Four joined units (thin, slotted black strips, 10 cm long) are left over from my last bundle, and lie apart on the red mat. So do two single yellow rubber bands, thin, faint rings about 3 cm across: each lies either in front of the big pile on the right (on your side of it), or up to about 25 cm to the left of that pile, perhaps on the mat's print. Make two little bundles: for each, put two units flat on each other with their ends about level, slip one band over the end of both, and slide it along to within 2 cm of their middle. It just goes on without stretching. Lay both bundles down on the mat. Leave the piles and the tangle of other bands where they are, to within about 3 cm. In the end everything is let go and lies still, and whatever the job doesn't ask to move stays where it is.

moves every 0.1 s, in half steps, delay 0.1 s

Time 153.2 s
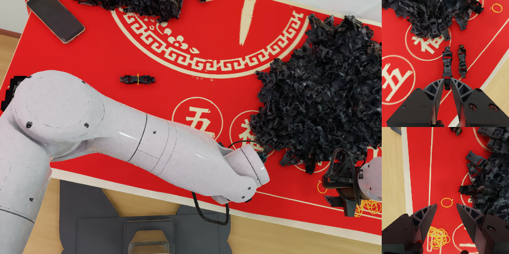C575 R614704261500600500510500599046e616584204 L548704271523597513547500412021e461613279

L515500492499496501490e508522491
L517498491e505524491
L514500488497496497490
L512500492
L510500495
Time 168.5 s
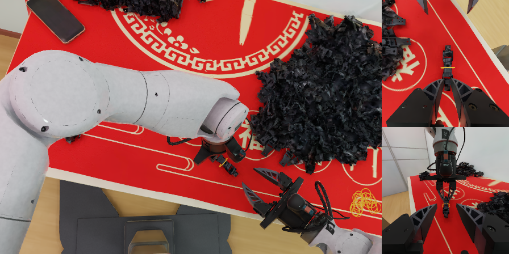C575 R555692266433535565569500572046e616594202 L538710282519597482430500428021e462599282

L500510500
L500508503
Re496506480 L500506503
Re496508478 L500504503
L499502501500500500515
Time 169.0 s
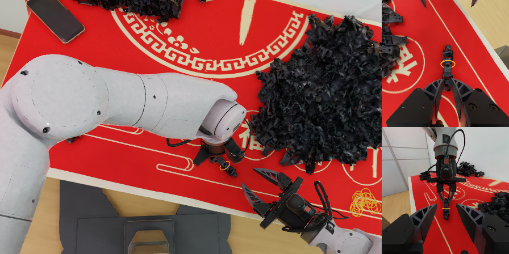C575 R555691266432535565569500572046e616594201 L538711282519596482431500428022e462601282

L499502501500500500515e494510500
L499502501501500501511e494510500
hold
hold
hold
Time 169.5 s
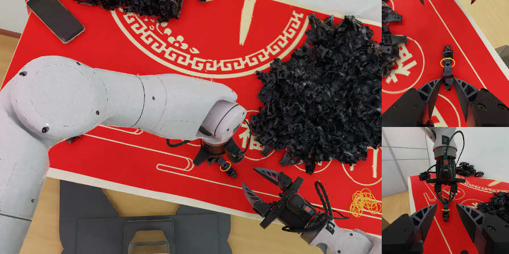C575 R555691266432535565569500572046e616594199 L538711282519597482431500428034e461602282

hold
R503492497 L500490503
R505484494 L499482501
R508476494 L500472500
R508472494 L500468500
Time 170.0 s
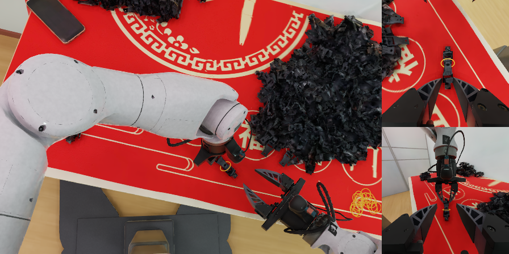C575 R556689265432535565569500572046e614593195 L538708282518597482431500428034e461601282

R507480498e488494462 L500478503
R507482498e487494464 L500478503
R508476497 L499474501e486494503
R507480498 L500478503e486498503
R507480498 L500478500
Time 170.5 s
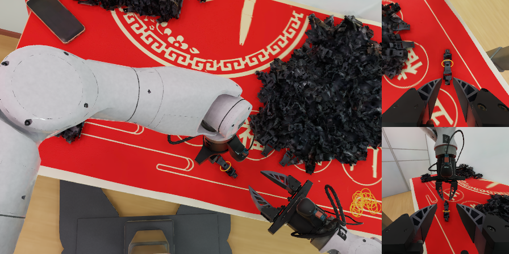C575 R558684263432535565569500572046e612590187 L538702283519597482431500428034e459598283

R507476495 L500476494
R506482497e486492471 L500478500
R503492500e491502481 L500490503
R500496503
hold
